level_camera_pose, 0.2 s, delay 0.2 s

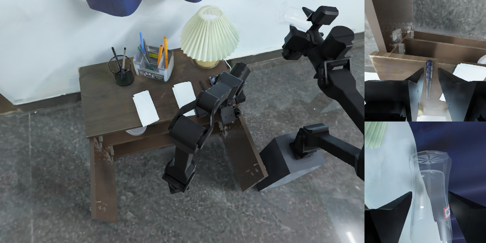R 368 607 620, -21 7 98, 24 -96 12, 56. L 128 871 452, -10 96 25, -93 0 -36, 23. Camera 900, 1 91 41, 100 -1 0
R592652405479507598524404512056 L532718363490596525407500464023

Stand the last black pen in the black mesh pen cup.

R592652405480507598524404512016 L532721364490596525407500464024
